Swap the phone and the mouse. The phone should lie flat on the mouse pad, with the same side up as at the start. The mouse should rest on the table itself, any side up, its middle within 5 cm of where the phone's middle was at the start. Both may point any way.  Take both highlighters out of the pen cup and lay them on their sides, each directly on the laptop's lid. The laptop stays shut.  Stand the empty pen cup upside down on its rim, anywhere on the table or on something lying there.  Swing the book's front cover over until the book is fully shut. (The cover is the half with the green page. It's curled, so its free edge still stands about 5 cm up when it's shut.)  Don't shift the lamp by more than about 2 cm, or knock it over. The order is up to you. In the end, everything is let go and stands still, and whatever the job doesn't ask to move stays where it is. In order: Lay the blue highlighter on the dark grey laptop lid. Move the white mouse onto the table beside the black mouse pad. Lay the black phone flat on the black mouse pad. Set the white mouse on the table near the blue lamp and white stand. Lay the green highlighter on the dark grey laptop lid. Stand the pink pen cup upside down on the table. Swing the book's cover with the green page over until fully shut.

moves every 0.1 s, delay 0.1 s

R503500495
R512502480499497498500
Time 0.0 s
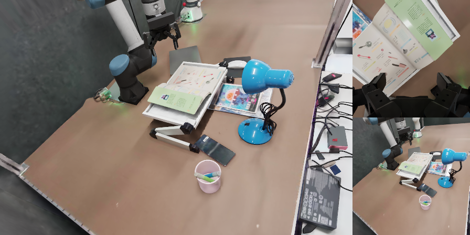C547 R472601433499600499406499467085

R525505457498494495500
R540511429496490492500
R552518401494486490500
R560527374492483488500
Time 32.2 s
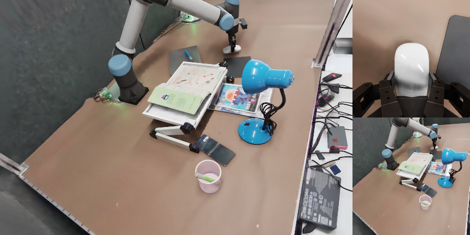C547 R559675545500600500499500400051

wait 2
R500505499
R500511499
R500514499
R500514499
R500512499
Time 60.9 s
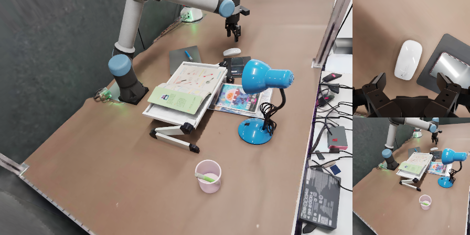C547 R560659543500600500527500404085

R498517507500527500500
R498513506500520500500
R498509505500513500500
R499506504500507500500
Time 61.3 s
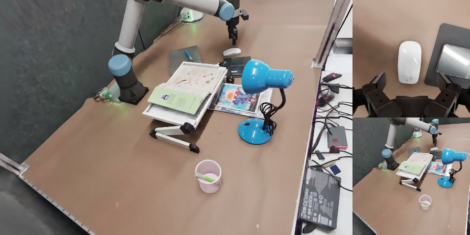C547 R560663544500600500504500400085

R499503503500503500500
R499502503
R499501503
R499501503
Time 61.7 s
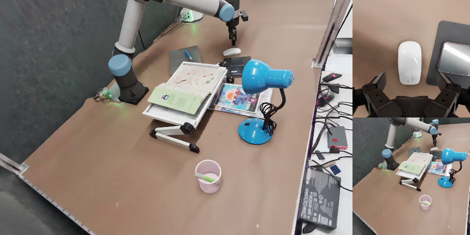C547 R560664544500600500499500400085

R499501503
R499501502
hold
hold
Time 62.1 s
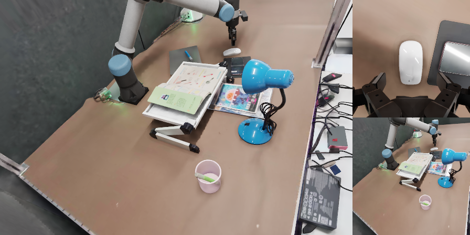C547 R560664545500600500499500400085

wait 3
R501516499
R502547500
R501563500
R501556500
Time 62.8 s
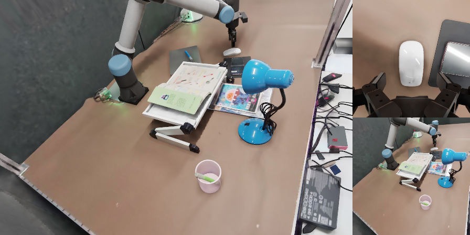C547 R560668545500600500499500400085

R500540499
R500523499
R500511499
R500505499
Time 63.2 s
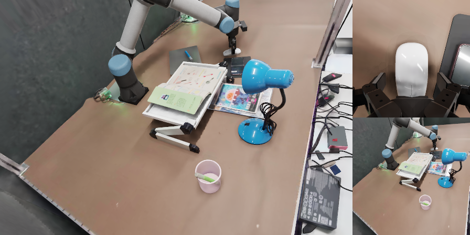C547 R560679545500600500499500400085

R500502499
hold
hold
hold
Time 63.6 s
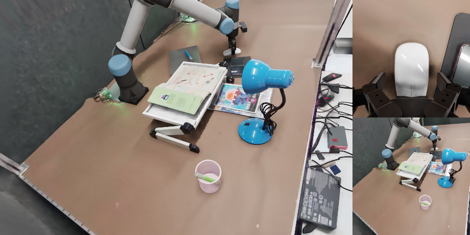C547 R560680545500600500499500400085

R500499500500501500460
R500499500500501500460
R500499500500501500460
hold
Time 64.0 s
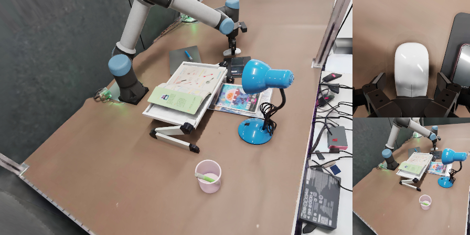C547 R560680545500600500499500400079

R500499500500500500460
R500499500500500500460
R500498500500500500460
R500498500500500500460
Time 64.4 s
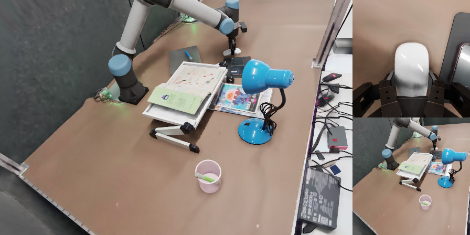C547 R560680545500600500499500400051

R500498500500500500460
R500498500
R500498500
R500498500
R497479491
R495460482
R490448464500501500490
R486441449500502500490
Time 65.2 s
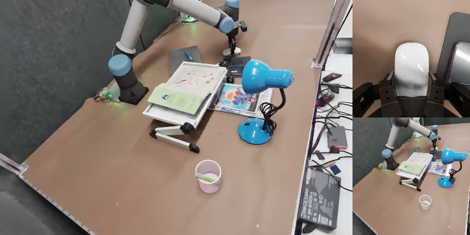C547 R559677543499600500498500400051

R483440438500503499490
R481441431500503499490
R485455446
R484455444500503499490
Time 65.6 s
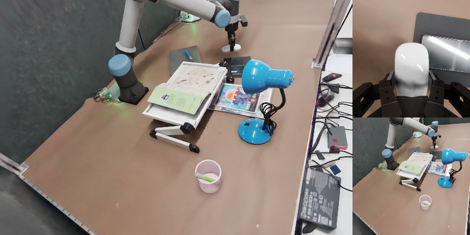C547 R555664530499600500496500400051

R484455442
R482451436500503500490
R481447431500503500490
R485458446
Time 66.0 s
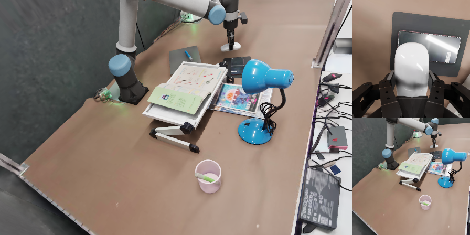C547 R552653516499600500494500400051

R484457445500503499490
R483455443
R482451437500503499490
R480447431500503499490
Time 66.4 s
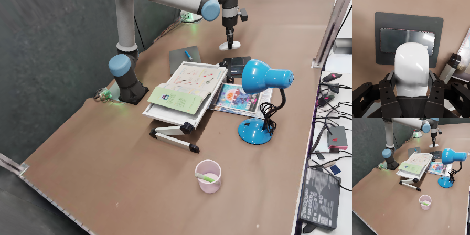C547 R548643502499600500491500400051

R484458446
R483457444
R483456443500502500490
R481452437500503500490
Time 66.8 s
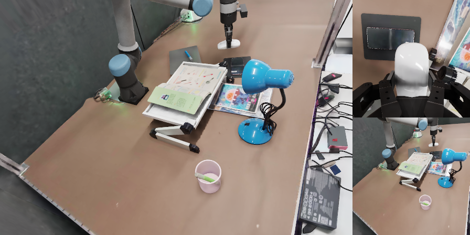C547 R544633487500600500489500401051

R481447431500503500490
R485457446
R490468462
R494480478
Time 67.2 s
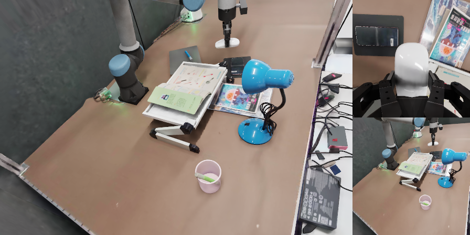C547 R540623472499600500486500401051

R498487489
R499491495
R500493498
R501495499
